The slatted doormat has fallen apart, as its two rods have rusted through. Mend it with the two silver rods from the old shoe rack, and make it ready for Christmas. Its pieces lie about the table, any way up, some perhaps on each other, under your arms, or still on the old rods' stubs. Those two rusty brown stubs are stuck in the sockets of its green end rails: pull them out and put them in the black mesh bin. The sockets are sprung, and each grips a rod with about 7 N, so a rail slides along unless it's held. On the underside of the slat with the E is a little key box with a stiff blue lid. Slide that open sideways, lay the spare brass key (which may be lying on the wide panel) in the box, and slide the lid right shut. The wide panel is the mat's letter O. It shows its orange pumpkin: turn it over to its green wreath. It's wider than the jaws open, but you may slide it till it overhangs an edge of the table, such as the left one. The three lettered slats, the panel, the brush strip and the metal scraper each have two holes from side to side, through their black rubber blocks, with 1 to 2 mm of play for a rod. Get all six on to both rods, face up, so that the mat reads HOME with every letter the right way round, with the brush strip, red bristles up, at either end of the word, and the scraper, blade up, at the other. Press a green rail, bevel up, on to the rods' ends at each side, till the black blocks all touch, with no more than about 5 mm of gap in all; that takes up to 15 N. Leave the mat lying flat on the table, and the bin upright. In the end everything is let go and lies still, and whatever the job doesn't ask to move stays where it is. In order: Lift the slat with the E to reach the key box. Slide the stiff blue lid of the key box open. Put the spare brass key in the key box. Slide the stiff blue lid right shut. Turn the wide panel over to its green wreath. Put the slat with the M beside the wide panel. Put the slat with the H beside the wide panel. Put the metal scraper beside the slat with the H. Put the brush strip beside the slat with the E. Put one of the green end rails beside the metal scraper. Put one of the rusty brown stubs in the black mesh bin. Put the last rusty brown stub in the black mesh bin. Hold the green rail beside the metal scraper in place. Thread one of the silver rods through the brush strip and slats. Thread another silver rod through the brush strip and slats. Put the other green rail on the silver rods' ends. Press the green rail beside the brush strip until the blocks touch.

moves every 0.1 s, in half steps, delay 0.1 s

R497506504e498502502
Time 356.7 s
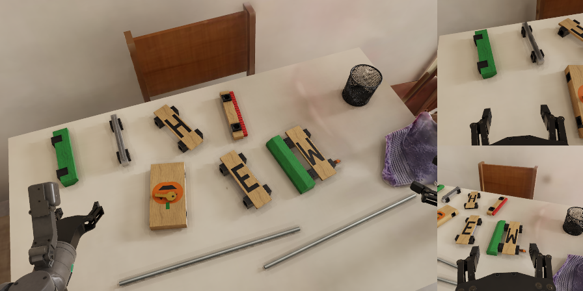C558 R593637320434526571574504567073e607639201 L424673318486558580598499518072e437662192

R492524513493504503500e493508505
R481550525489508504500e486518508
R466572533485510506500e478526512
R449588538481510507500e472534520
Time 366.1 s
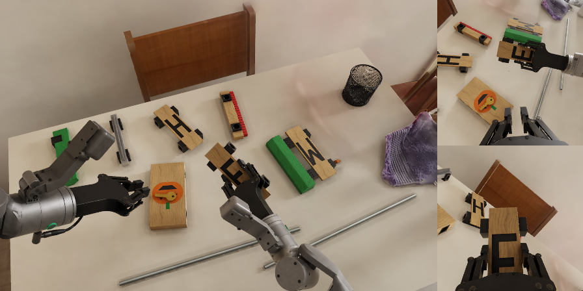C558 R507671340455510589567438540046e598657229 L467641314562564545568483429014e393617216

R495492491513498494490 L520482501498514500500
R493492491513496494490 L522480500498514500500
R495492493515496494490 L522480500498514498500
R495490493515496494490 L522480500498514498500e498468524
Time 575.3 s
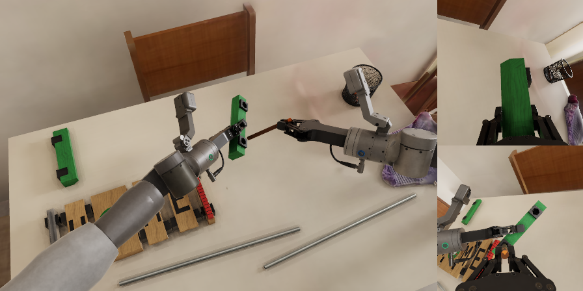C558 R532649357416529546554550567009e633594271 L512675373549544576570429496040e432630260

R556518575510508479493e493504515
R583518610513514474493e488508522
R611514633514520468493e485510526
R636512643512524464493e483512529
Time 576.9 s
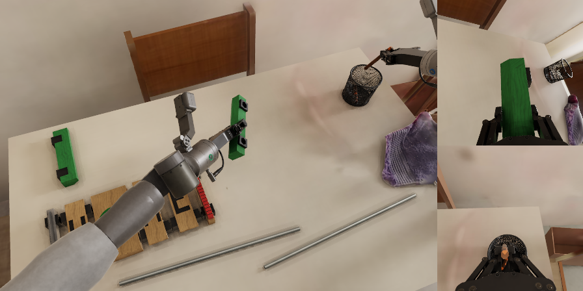C558 R606653415473557578595500533009e625599284 L512675373549544576570429496040e432630260

R501510506
R504520513
R506526515
R507520509
R504522503
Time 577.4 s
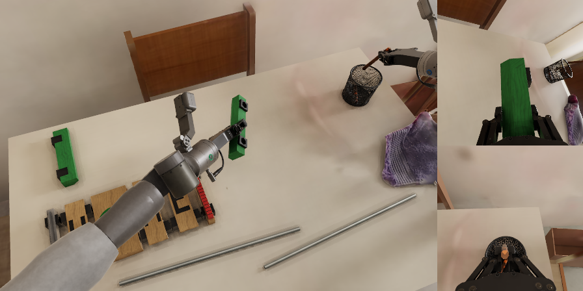C558 R606656417473557578594500533009e623601286 L512675373549544576570429496040e432630260

R502528500
R500534498
R500534498
R500534498
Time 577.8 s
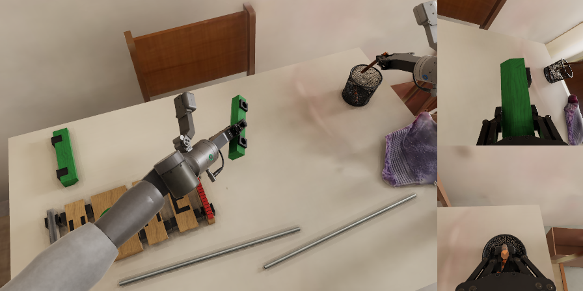C558 R606660417473556578595500533009e622602287 L512675373549544576570429496040e432630260

R500532498
R500530498
R502530500
R500528500
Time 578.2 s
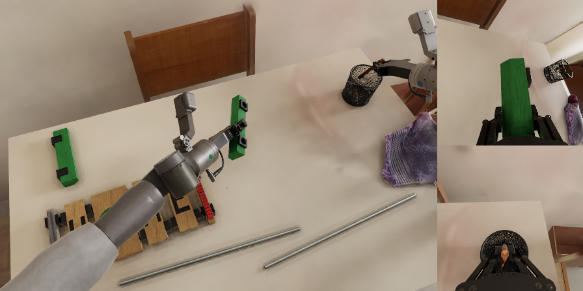C558 R606666417473557578594500533009e620604289 L512675373549544576570429496040e432630260

R500526498
R500522498
R502522498
R500520498
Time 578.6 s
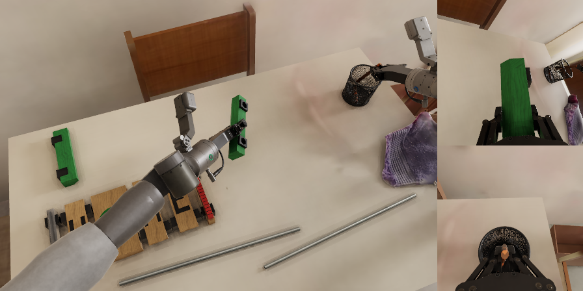C558 R606670417473557578595500533009e619606290 L512675373549544576570429496040e432630260

R500518498
R500516498
R500514498
R500512498
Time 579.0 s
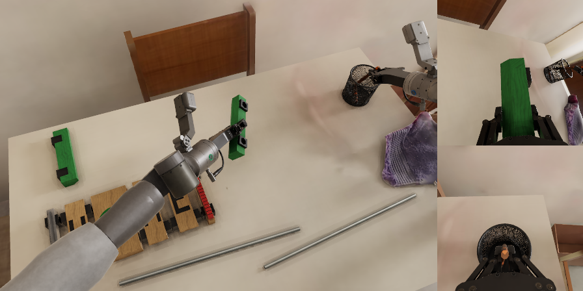C558 R606673417473557578595500533009e618607290 L512675373549544576570429496040e432630260

R500512500
R500512500
R500514498
R502514498
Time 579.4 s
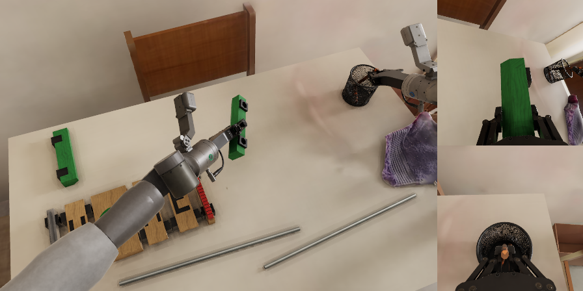C558 R606674417473557578595500533009e617608291 L512675373549544576570429496040e432630260

R500514498
R500512500
R500512500
R500512498
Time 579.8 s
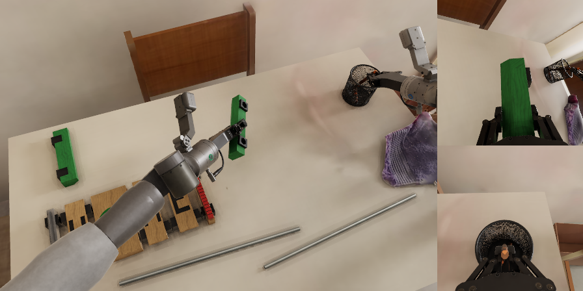C558 R606677417473557578595500533009e616609291 L512675373549544576570429496040e432630260

R500512498
R502512498
R500508498
R500506498
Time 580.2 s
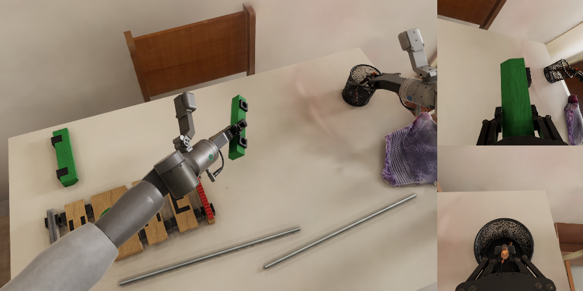C558 R606678417473557578595500533009e616610292 L512675373549544576570429496040e432630260

hold
hold
hold
hold
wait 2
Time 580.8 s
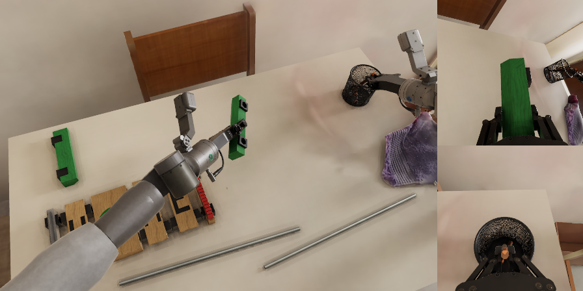C558 R606679417473557578594500533009e616610292 L512675373549544576570429496040e432630260

hold
R500500500498500500515
R500500500498500500515
R500498502500500500511
hold
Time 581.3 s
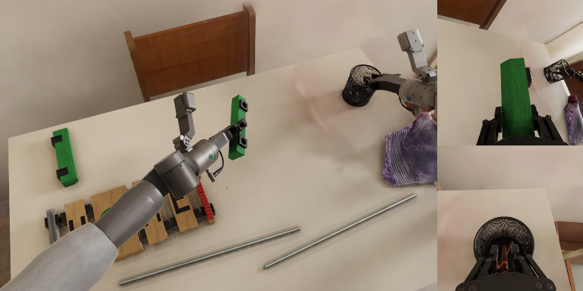C558 R607679417473557577595500533021e616610292 L512675373549544576570429496040e431630260

hold
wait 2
R500488500 L494494497500498502490
R500476500 L489490494499498504490
R502468500 L487486494499498504490
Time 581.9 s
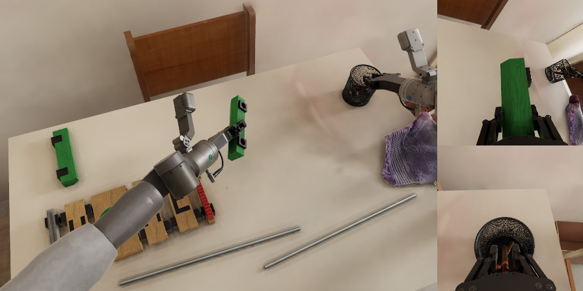C558 R606678417473558577595500533022e616609292 L511675372548544576571430496040e431630260

R500468500 L487486494
R500474502 L491486494500498502490
R500460502 L474476487499496508490
R500442502 L461462479498494512490
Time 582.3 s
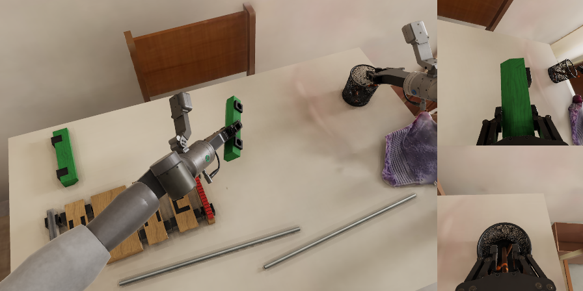C558 R607673417473558577595500533022e618607290 L508673371545546576573432498040e428629259

R502456502 L470468487501496508490
R500482502 L491480494
L495492495
L492492497
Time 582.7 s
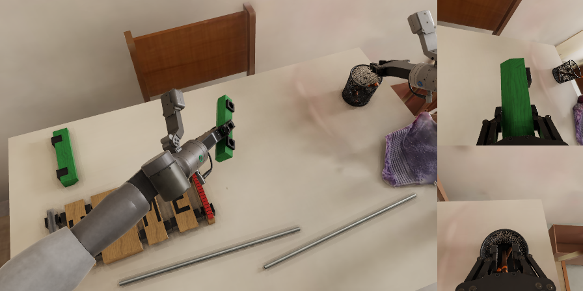C558 R607666417473557577594500533022e620604289 L503668368541549577577436500040e423626257

L494492497500498502490
L494492497
L496490497
L492490499500498502490
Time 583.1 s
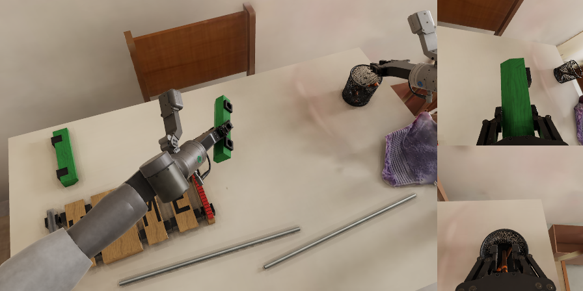C558 R607666417473558577595500533022e620604289 L502667367539550577578437501040e422625257

L494490499
L496490499
L496494499
L498496500
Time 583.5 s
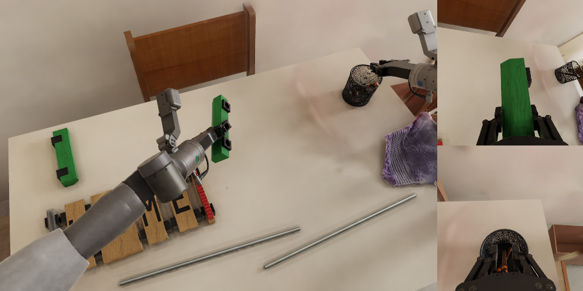C558 R607666417473557577595500533022e620604289 L500666366538551577578438502040e421625256

hold
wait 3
L490502500500500502490e496498497
L464510496501496506490e484498489
L428520492502494511490e466498474
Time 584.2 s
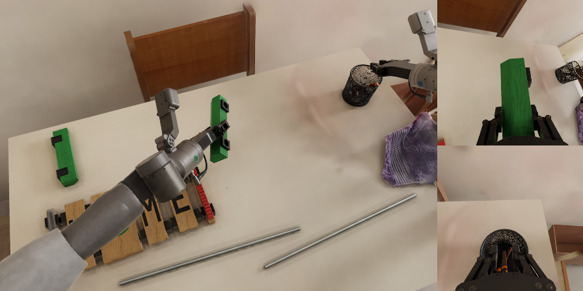C558 R607666417473557577595500533022e620604289 L498666366537551578579439502040e419624255

L394530482502492514490e451496457
L365538469499488518490e439494443
L345542455498486522490e433490428
L332542441498486524490e431484415
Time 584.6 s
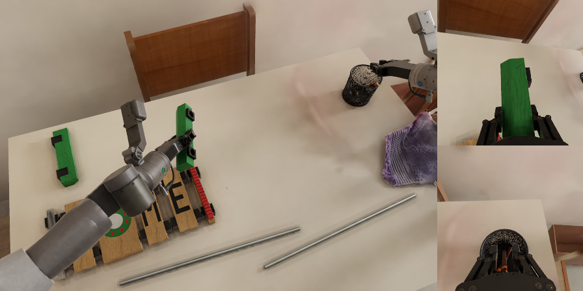C558 R607666417473557577595500533022e620604289 L475672362525554581585448508040e409623245

L324540425498486526490e431476403
L323536411495486528490e437470394
L329530397495484528490e446464387
L337522389493484527490e457458385
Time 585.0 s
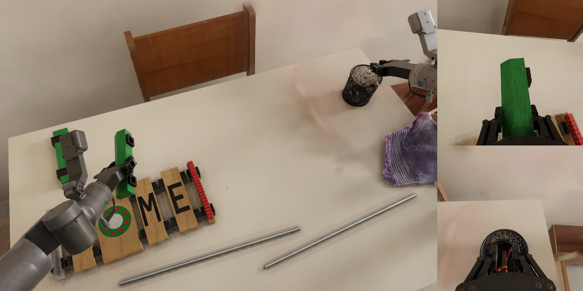C558 R607666417473557577595500533022e620604289 L438679346506558581592466518040e396617225

L350514381491486527490e467454385
L365506379491488527490e479450389
L384502383492488523490e489450397
L403498390492490521490e498452406
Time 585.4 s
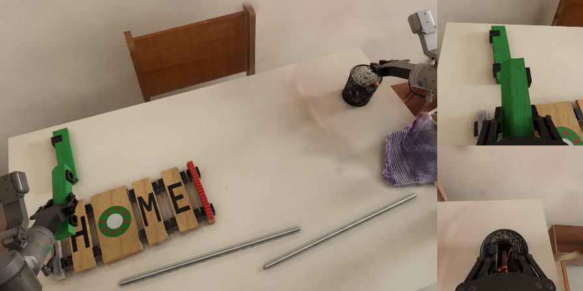C558 R607666417473557577595500533022e620604289 L407680322486561578595485529040e390608203

L421494403493492519490e506456420
L441492419493492515490e507462436
L462494439494494509490e508472455
L480498464497498506490e505484472
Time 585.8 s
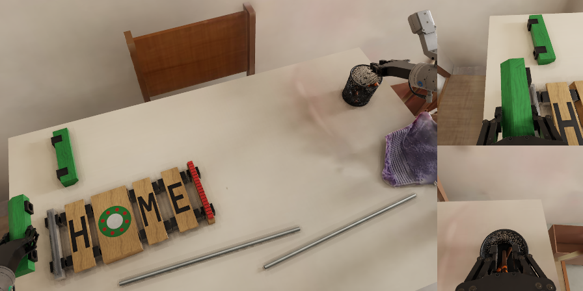C558 R607666417473557577595500533022e620604289 L392678304473562574594498535040e391600188

L492500486e502494490
hold
hold
hold
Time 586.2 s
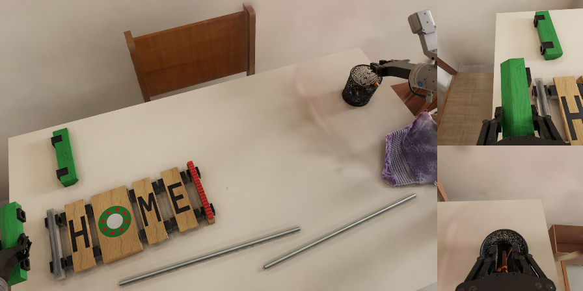C558 R607666417473557577595500533022e620604289 L390678301472562573593500536040e391598185

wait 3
L500512500
L500522500
L500530498
L500530498
L500530498
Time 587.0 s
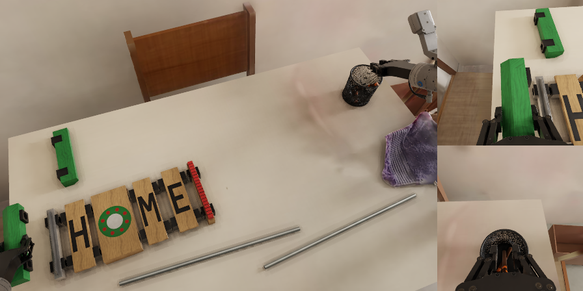C558 R607666417473557577595500533022e620604289 L390681301472561574594500535040e391599186

L500530500
L500530500
L502530498
L502530498
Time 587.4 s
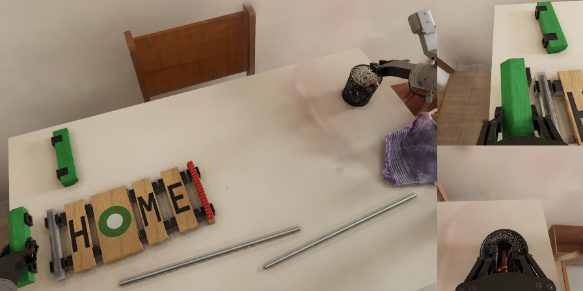C558 R607666417473557577595500533022e620604289 L390687301472561574594500535040e391601188

L500530498
L500530498
L500532498
L500530498
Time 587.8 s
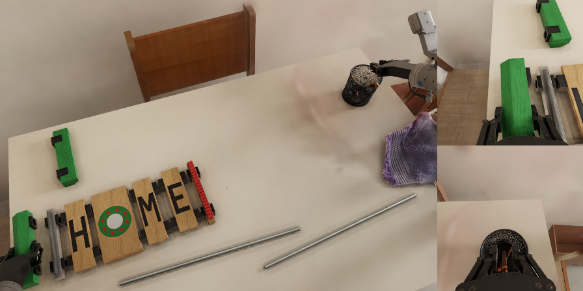C558 R607666417473557577595500533022e620604289 L390692301472561574594500535040e390603191

L500524498
L500520500
L500512500
L500512498
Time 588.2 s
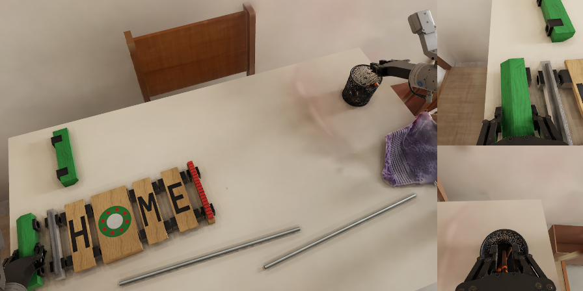C558 R607666417473557577595500533022e620604289 L390696301472562574594500535040e390605192

L500514500
L502518500
L502516500
L500510498
